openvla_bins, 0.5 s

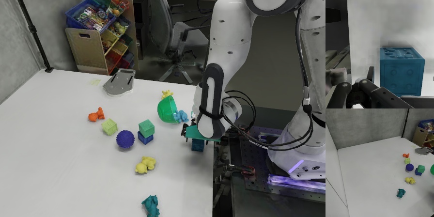R 158 158 960, -1 72 70, -98 -13 12, 88. Camera 813, 0 -72 -70

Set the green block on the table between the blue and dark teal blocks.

126 98 98 127 127 127 255
